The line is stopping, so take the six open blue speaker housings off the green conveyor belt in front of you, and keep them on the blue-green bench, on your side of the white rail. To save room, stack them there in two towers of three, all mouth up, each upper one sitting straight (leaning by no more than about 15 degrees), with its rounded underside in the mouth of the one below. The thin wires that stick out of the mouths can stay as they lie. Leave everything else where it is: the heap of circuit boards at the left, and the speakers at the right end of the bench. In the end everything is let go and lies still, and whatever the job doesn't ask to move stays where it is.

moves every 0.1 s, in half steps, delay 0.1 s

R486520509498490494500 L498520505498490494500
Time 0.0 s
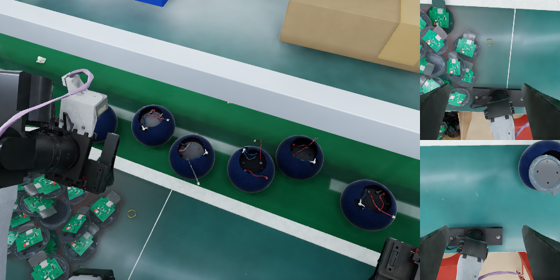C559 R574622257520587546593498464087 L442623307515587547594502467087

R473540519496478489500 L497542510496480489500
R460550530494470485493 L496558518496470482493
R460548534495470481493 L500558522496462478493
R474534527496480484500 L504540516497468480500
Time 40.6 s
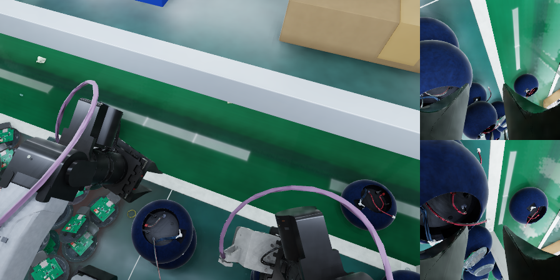C559 R544644275504592539527461588041 L468638312522589540550455574040

R528462545518496502500 L465516539499490498500
R535470553518496502500 L459524545497488497500
R547476557517498500500 L448532556495484498500
R532476546516494498500 L463532538493488498500
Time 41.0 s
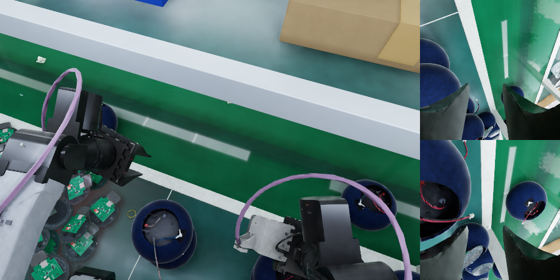C559 R551645280506591540530460587041 L461639322519588544542452577040

R534478545515494499500 L464532535493488498500
R541484547514496497500 L459530543495486498500
R551492551512498498500 L448534556495480498500
R537488542512496498500 L463530538493486498500
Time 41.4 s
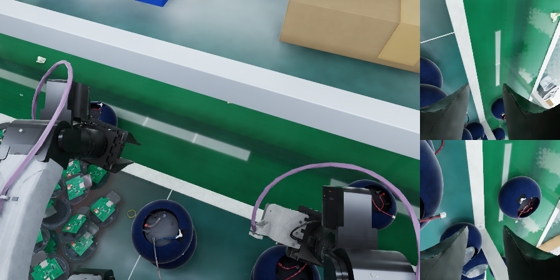C559 R559646286507590542531457585041 L454642331515588546535452580040

R536492540509494496500 L463528538495486498500
R542492544511496496500 L456524549497484497500
R553498550511498496500 L447528558497478497500
R539494541509496496500 L460520543497484497500
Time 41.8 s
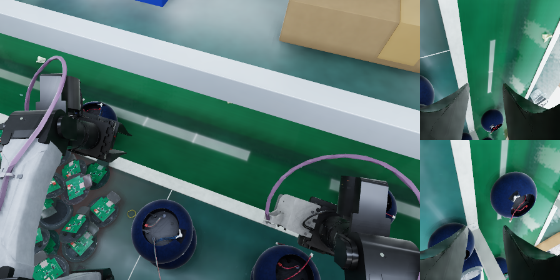C559 R566649291509590543532456584041 L447647339512588545528453584040

R538492539509496496500 L460510547499482498500
R545490545511498496500 L453506558503478497500
R556494552511500494500 L443512571503474497500
R542486544511498496500 L456512549499478496500
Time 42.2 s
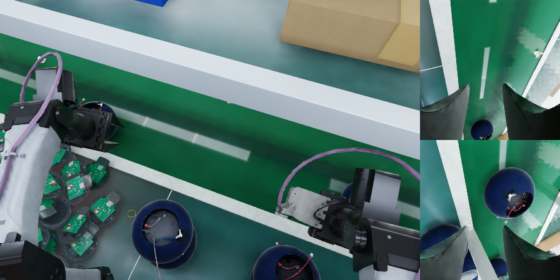C559 R573653295511590542533457584041 L441650348508588547520452586040

R545480545513498495500 L454512549499478498500
R552474553515498494500 L449508558502476499500
R561478560514500492500 L438512568502472499500
R548470554516498492500 L448514549499476498500
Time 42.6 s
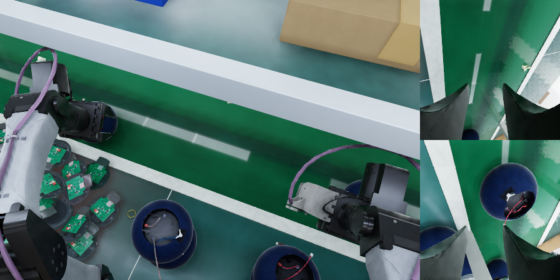C559 R580658298512591539534459584041 L434653357506588548512452587040

R548466554518498491500 L446514550500474500500
R557464560518500491500 L443512558500472500500
R567470565518502491500 L434514570502470499500
R553468555516500492500 L444516551500474500500
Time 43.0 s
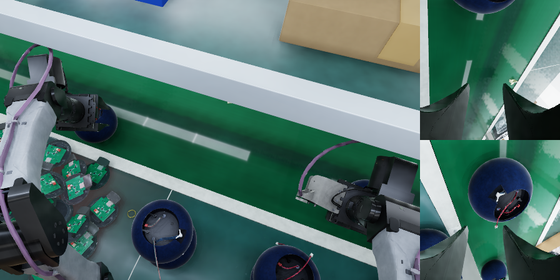C559 R587661303514591540536458583041 L428656366501587549503451587040

R552466553515500490500 L444516549498474501500
R557462560517500489500 L443512553501474502500
R562466562517500489500 L438514557501472502500
R556468554515500490500 L444520549500474500500
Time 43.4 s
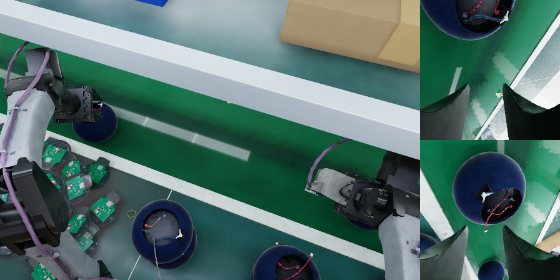C559 R594663308516590540537457583041 L421658374497587549494451587040

R549464550515500490500 L449516541500476500500
R543458546515498490500 L455510534500478500500
R540456543515498490500 L460506530500480500500
R537456542515498490500 L462506525501484502500
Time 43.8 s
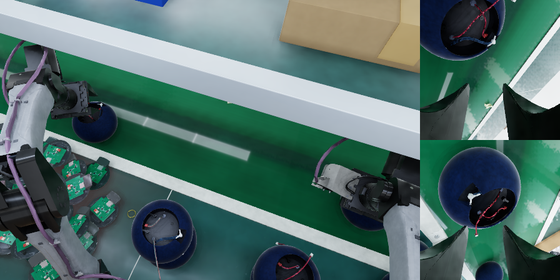C559 R598665311517590539537457582041 L416660381493587549488451586040

R534456540515500490500 L467510519498484501500
R534456539516500492500 L468510516498486501500
R533456537515500490500 L470508516498486501500
R535456536515500490500 L470510516498486501500
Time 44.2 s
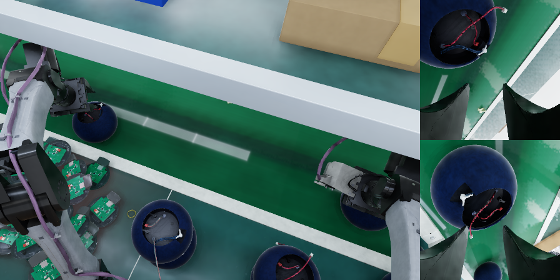C559 R600666312517590540537457582041 L414661383492587549485450585040

R532458535515498490500 L471510513498486501500
R530456534515498490500 L473510508496488501500
R526454531514498491500 L478508504496490501500
R523452532514498492500 L479506501498492501500
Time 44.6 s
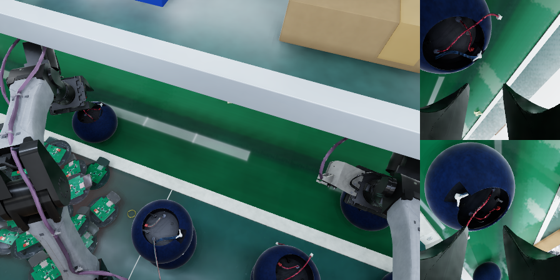C559 R601666313518590540537457582041 L413661385491586549483450585040

R522452530514498492500 L480506499496492501500
R521456526514498492500 L482508498496492501500
R516466520511500494500 L482508498496492501500
R509478514507500497500 L485508499498494501500
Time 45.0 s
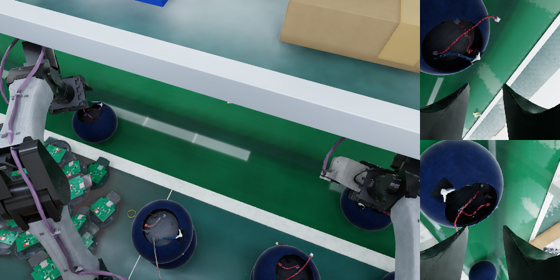C559 R603662316520588543536452580041 L412661385489587549482450585040

R504484511 L489506498
R502494506 L496502500
hold
hold
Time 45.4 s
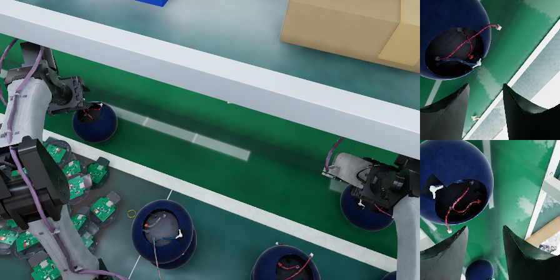C559 R604660317520587545536450579041 L410662385488587548480450585040

hold
R508520510 L490516502497500499500
R515538518 L480534503
R519558521498498501500 L480550514
R515562518 L484554521
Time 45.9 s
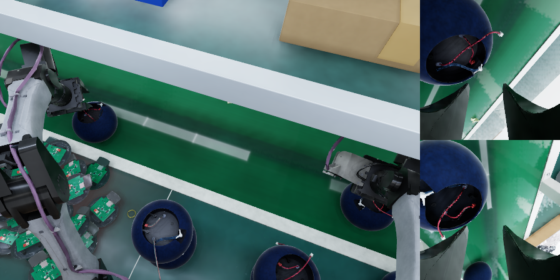C559 R607664321521585547535448578041 L407665387487587548479451584040

R507556508494498502500 L497550516
R503552503493498503500 L500544513
R503548501494498502500 L502536512
R502546499494500502500 L502532512
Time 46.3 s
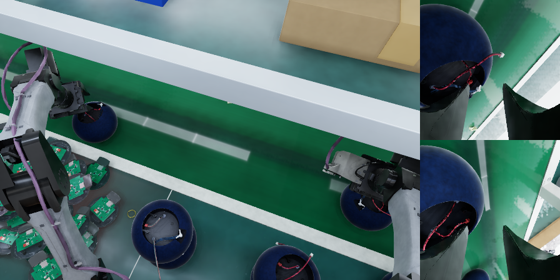C559 R609669324522585548534447578041 L406672390488587547478451585040

R500544496493500503500 L504530509
R497542493493500503500 L505524507
R498538494493500503485 L504520509500504500486
R498536494493500503485 L504518511502504499486
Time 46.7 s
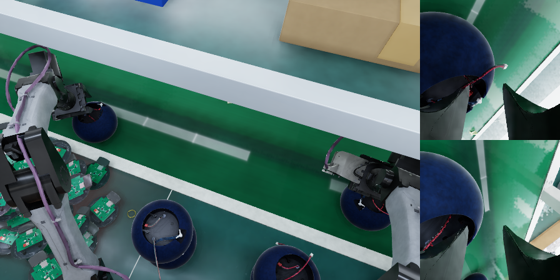C559 R610673326522585548534447578036 L405676391488588546478452585036

R499536496493500503491 L502518512502504499491
R499530498 L504514511
R499520496 L504508509
R499512496 L505502509
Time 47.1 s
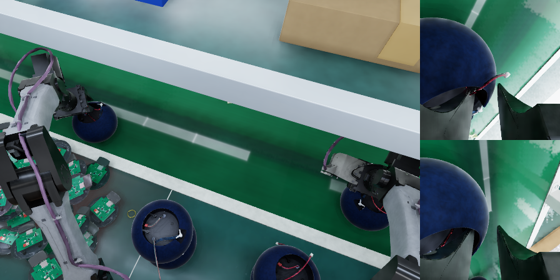C559 R611677326521586546535450579027 L405678392488588546478452585027

R499508496 L505504507
R498508494 L507504506
R498508494 L507502506
R499508496 L506504504
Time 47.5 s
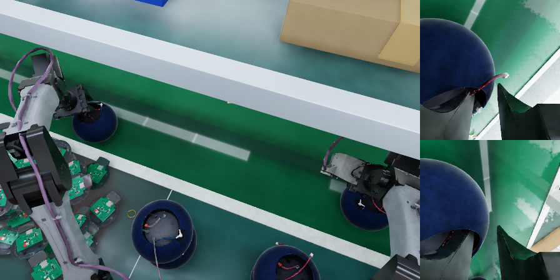C559 R611677326521586546535449579027 L405678392488588547478452585027

R498508494 L506504504
R499508496 L507504502
R499506496 L506504500
R499506496 L506504500
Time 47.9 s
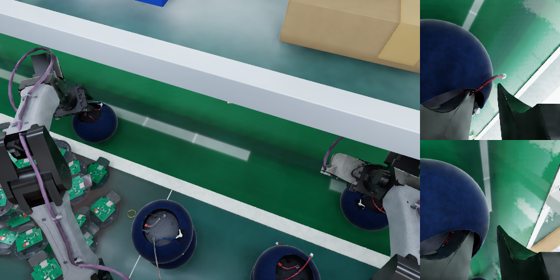C559 R611677326520586546534450579027 L405678393488587547479451585027

R499506496 L506504500
R499506496 L504504499
R499504496 L504504499
R499506496 L504504499
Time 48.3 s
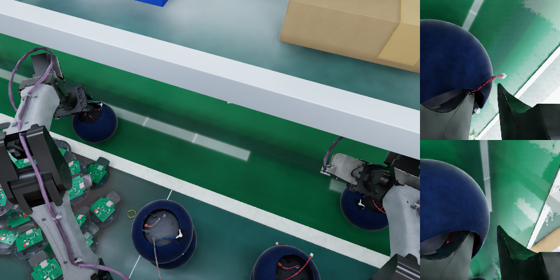C559 R611677326520586546534450579027 L405678393488587548479451585027

R499506496 L504504499
R499506496
R499504496
hold
hold
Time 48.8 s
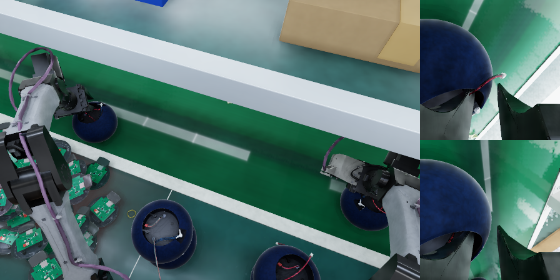C559 R610677326520587546534450580027 L405678393488587548480451585027

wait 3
R499502498500500500474 L499502498498500501474
R499502498501500502474 L499502498498500501474
R500496500503500501487 L499500498498500501487
R500498500500500500487 L499500498498498501487
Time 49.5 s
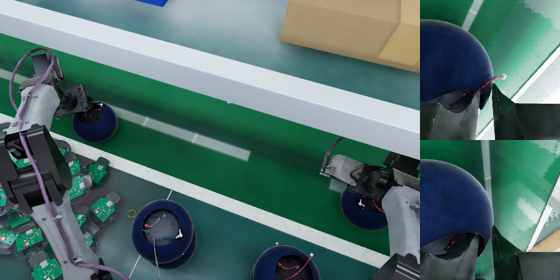C559 R610678326520587545534450580015 L405678393488587548480451585014

R500498500500500500487 L499500498498498501487
R500464500 L499466498
R500432500 L497434499
R502398506 L496400506
R510368520511500494490 L491370521515498505490
R516378532520500490490 L489382528520498507490
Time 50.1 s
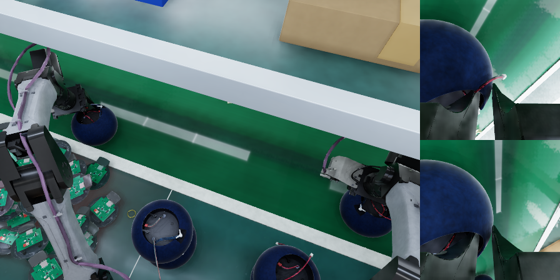C559 R608673322516591538536459584015 L406673390491592539478460589014

R516408530520500490490 L490410525522498507490
R509438518514500492490 L493444515515498505490
R509442518514500492490 L495456510512498504490
R509440518514500492490 L495454510512498504490
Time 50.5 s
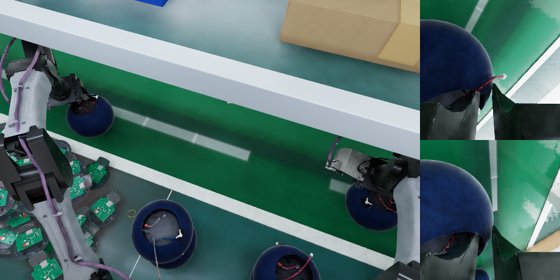C559 R609669323517590540536456583015 L406668392490590542479457588014

R509442518514500492490 L495454510512500504490
R508446514512500493490 L495456510512498504490
R504458509511500496490 L497458510512500504490
R501468504507500497490 L498464507510500503490
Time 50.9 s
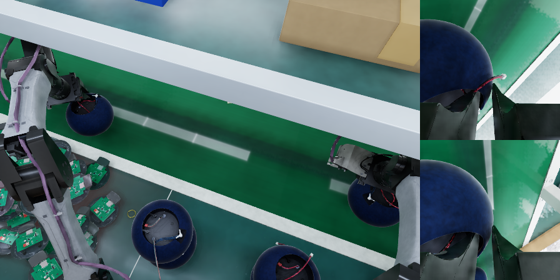C559 R610665325519588543535453581015 L405667392490589543479455587014

R501474502506500498490 L498466505508498504490
R501482502 L499470503507500502490
R500490500 L498476501
L499482498
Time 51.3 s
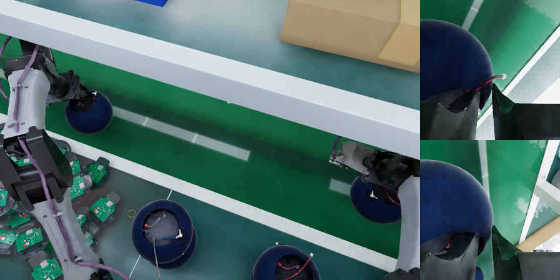C559 R610662326520587545534450580015 L405665393489588545479453586014

L502486499
L502490499
hold
hold
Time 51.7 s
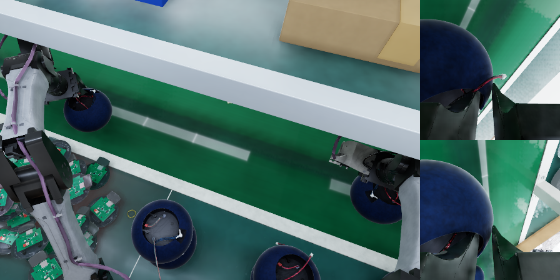C559 R610662326520587545534450580015 L405662393488588547480452585014

L500504500
hold
hold
L502504499
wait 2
L499504498
hold
R490496480 L514496474498506501490
R482488458500498500490 L528488449498512501490
R478490453 L529486442498514501490
R474492443498494501490 L534480438500518500490
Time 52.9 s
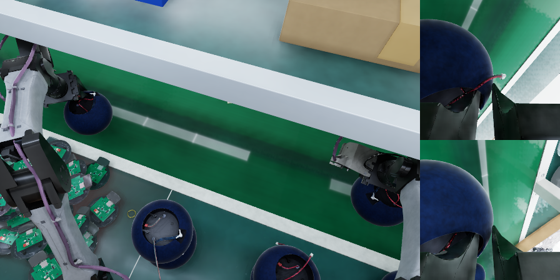C559 R609658322521586547534449579015 L407660387489588547482452586014

R470504438494492502490 L541484433499522498490
R466510432493490503490 L548494422495524498490
R471512447493492503490 L540502442497520497490
R469510446493490503490 L539500440497522497490
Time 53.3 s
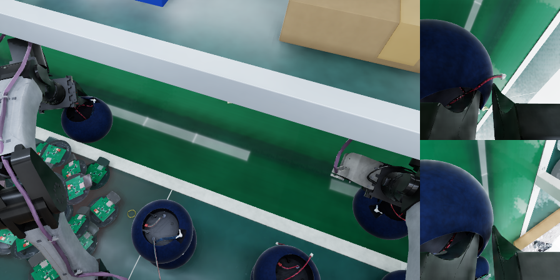C559 R605653313520585548533448579015 L412654377492587549489450586014

R467512442493490503490 L544502434495524498490
R463512431491490504490 L550500423495526498490
R471514447493490503490 L543502439495522498490
R470512449493490503490 L547502437494522496490
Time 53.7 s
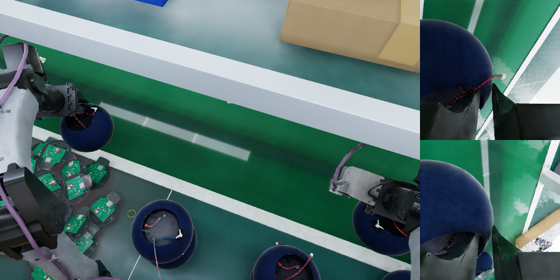C559 R601649303519585549531448579015 L417650367495586551497449586014

R465514447491488504490 L552504433492524496490
R459514436491488504490 L560506422490528495490
R469514452493490503490 L550506440494524496490
R468510454493490503490 L550502445494524496490
